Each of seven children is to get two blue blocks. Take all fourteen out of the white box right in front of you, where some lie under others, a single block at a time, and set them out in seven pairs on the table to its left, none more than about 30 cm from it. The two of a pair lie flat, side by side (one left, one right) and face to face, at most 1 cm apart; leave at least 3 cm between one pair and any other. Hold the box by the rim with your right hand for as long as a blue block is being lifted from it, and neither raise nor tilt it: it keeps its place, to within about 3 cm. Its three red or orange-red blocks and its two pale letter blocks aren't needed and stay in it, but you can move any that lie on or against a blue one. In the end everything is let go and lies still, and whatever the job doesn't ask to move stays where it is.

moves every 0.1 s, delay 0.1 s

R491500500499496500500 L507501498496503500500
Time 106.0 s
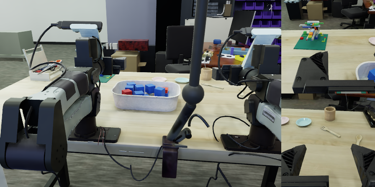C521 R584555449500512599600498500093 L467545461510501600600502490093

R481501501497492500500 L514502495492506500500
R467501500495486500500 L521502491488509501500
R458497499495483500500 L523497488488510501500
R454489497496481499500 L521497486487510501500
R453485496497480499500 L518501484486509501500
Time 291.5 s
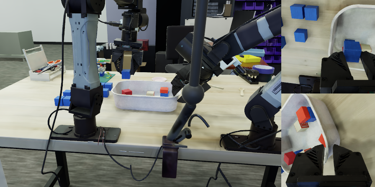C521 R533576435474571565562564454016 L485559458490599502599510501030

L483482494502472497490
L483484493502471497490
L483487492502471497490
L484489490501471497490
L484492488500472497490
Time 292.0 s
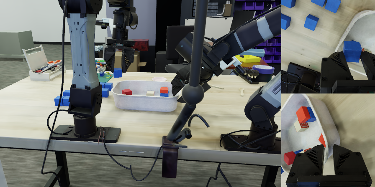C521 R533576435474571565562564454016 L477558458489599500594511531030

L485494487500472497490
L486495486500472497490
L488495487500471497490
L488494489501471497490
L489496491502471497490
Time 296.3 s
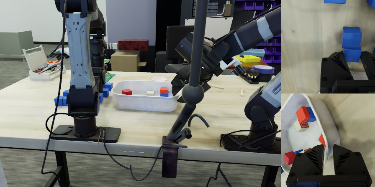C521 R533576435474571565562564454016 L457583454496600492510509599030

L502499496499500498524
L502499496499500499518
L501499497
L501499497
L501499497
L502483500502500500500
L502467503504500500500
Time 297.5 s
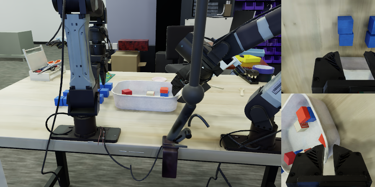C521 R533576435474571565562564454016 L460571455497600497517504598047

L517469496502525500500
L521472495503526500500
L523475495504526499500
L525481494504526499500
L527485493504525499500
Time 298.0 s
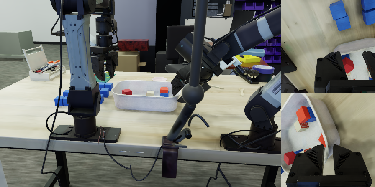C521 R533576435474571565562564454016 L468563453497600497549504587044

L529490494505525498500
L529494494505525498500
L529496493505525498500
L529497492505525497500
L530496493506525496500
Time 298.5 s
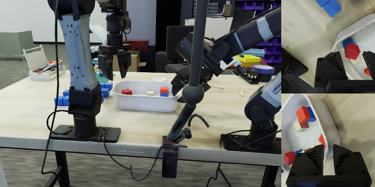C521 R533576435474571565562564454016 L479563449498600499574502567044

L529495493506524496500
L522495497506517496500
L517500499505511497500
L513505500505506497500
L511504501504503497500
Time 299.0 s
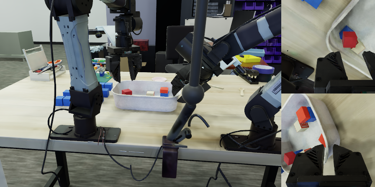C521 R533576435474571565562564454016 L486564446500600500586500551044

L509504503504502498500
L506502507504500498500
L504505507503500498500
L503506506502500499500
L503507506501500499500
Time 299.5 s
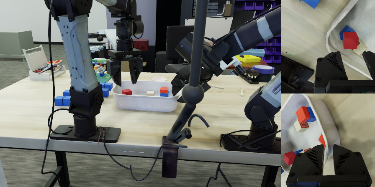C521 R533576435474571565562564454016 L487567445500600500587500549044

L502507507
L502507507501500500500
L502504506
L503502506
L502500505
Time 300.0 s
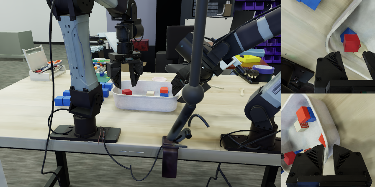C521 R533576435474571565562564454016 L487569445499600499587501550044

L502500505
L502500505
L502500505
L502500505
L502500505
L502500504
L501500503
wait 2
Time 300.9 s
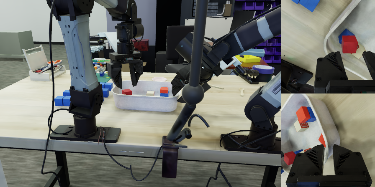C521 R533576435474571565562564454016 L487569447500600500587500550044

hold
L500505500500499500500
L500509500
L500509500
L501508501
L501507502
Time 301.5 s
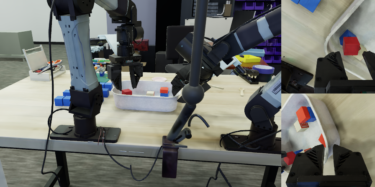C521 R533576435474571565562564454016 L487571446500600500587500550044

L501507502501498500500
L501507501
L501507502
L501507501
L501506501
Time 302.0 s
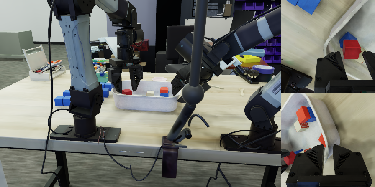C521 R533576435474571565562564454016 L487574446500600500587500550044

L501504501
L501502501
hold
hold
hold
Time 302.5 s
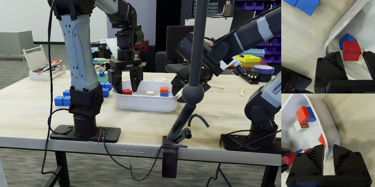C521 R533576435474571565562564454016 L487575447500600501587500550044

hold
L500500500500499500472
L499500500500500500472
L499500500500500500485
L500500500500500500488
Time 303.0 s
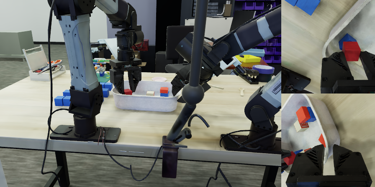C521 R533576435474571565562564454016 L487575447500600501586500551029

L500500500500501500488
L500500499500501500488
L500488500
L501476501501501499490
L503472511
L507472520500501500490
L509483530500501500490
L509493535500502500490
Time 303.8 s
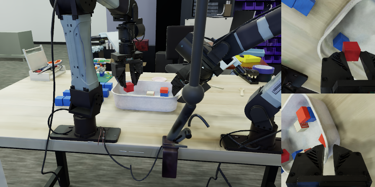C521 R533576435474571565562564454016 L489569451501600502586498551029

L506497529
L506504528502502499490
L506508527503503499490
L505508523503502499490
L503510517502502499490
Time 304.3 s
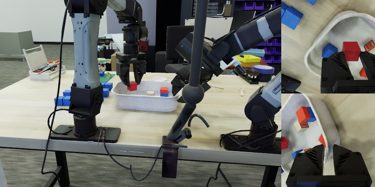C521 R533576435474571565562564454016 L492574461499600499586501551029

L502509511502502499490
L500510507
L498512503
L497511501
L498508503
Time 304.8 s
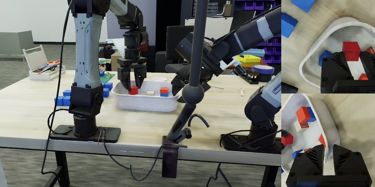C521 R533576435474571565562564454016 L492578462500600500586500551029

L499507504
L500509504
L499509503
L499508503
L499506503
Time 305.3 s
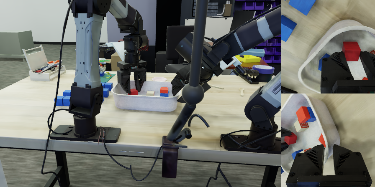C521 R533576435474571565562564454016 L492581462500600500586500551029

L499504503
L499502503
L499501502
L498501501
L498501501
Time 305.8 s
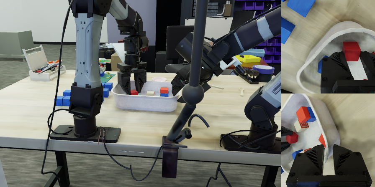C521 R533576435474571565562564454016 L492582463500600501586499551029

hold
L498500501
L498500501
L498500501
L498500501
L499500501
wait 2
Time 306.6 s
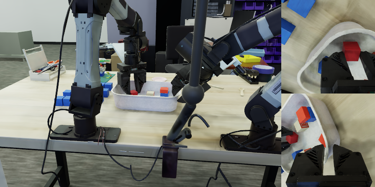C521 R533576435474571565562564454016 L492582463500600501586499550029

hold
L499500501499501500521
L499500501499500500521
L500499501499500500515
L501498501
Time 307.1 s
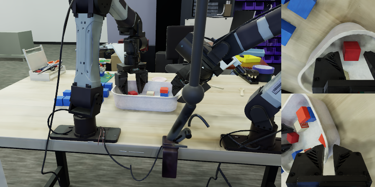C521 R533576435474571565562564454016 L492583463500600500587500550049

L501497501
L501497501
L502481502502500499500
L503465504504500498500
L504457501505507498500
L505453497506513498500
L502463485503520499491
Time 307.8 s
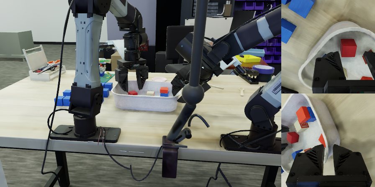C521 R533576435474571565562564454016 L492577464501600502588498548049

L499473476500524500491
L498483471499527501495
L497489468499528501500
L496493467499529501500
L496494470499528501500
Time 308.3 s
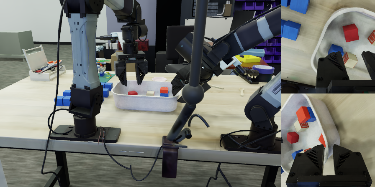C521 R533576435474571565562564454016 L491571457501600502598498522040

L497494474500528500500
L497494476501528500500
L499499482502522499500
L501504489504516498500
L501507496503509498500
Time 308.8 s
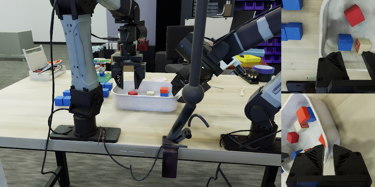C521 R533576435474571565562564454016 L490572447501600501600499492040

L502507501503505499500
L503504505503502498500
L502504505502501499500
L501505504501500500500
L500507502499500500500
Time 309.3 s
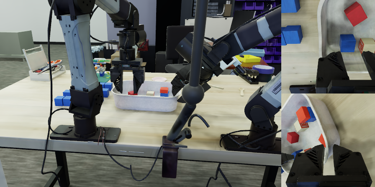C521 R533576435474571565562564454016 L489575446501600501599499487040

L499507502
L499504502
L500501502
L501500502
hold
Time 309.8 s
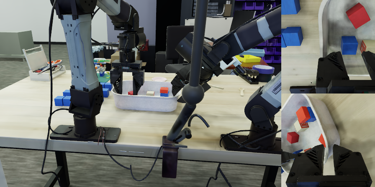C521 R533576435474571565562564454016 L489577447500600499599500487040

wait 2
L501504500
L502508500500499500500
L502508500
L502507501
L502507502
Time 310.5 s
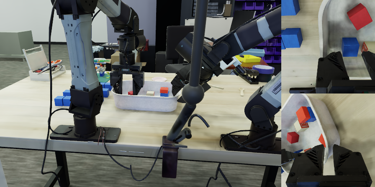C521 R533576435474571565562564454016 L488579447500600499599500487040

L502507501
L502507501
L502507501
L502506502
L502506502
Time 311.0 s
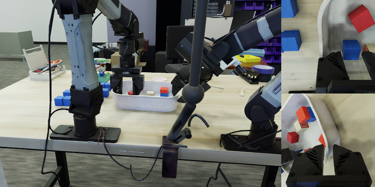C521 R533576435474571565562564454016 L488582446500600499599500487040

L502504502
L502502501
L502500501
hold
hold
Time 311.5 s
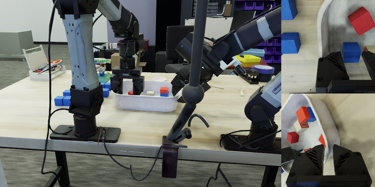C521 R533576435474571565562564454016 L489583447500600499599500487040

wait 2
L502500500501499500477
L501500500501499500477
L501500500501499500488
L500500500500499500489
L500500500500500500489
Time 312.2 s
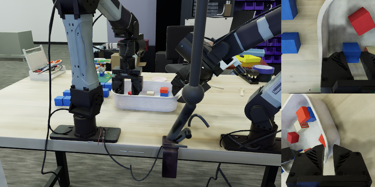C521 R533576435474571565562564454016 L489583447500600500599500488029

L500500500500500500489
L502485502502500499490
L503470504504500498490
L502455503505500497490
L502444503506500497490
L497437499504500498490
L493437493
L477452491
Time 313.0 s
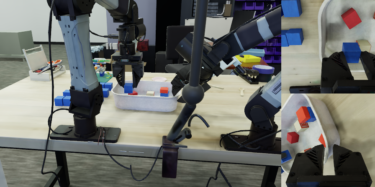C521 R533576435474571565562564454016 L490566450503600506599497488029

L462466489
L454479488498500502490
L456488486497502502490
L459494485498504501490
L459500483497505501490
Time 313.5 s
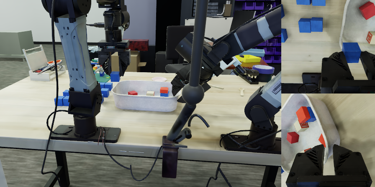C521 R533576435474571565562564454016 L474558449502600504600499494029

L458505482499505501490
L459507485501506501490
L467505490503506501490
L470509492504506501490
L472515492504506501490
